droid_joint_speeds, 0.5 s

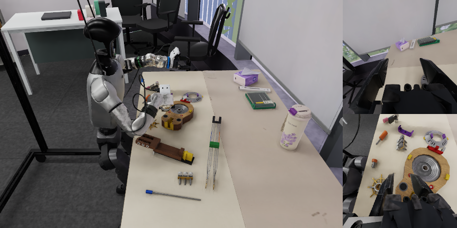R joints -48 -32 35 -23 9 58 66, 237 31 84, -7 72 -69, 100 8 -2, 36. L joints -11 58 10 -11 -43 29 12, 373 334 177, 97 20 -14, 16 -94 -29, 69. Camera 257 -963 768, 1 81 -59, 100 -2 0

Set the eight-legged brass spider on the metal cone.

[0.41, -0.29, -0.03, -0.56, 0.01, 0.07, -0.07, 0.55, 0.00, 0.00, 0.00, 0.00, 0.00, 0.00, 0.00, 0.16]
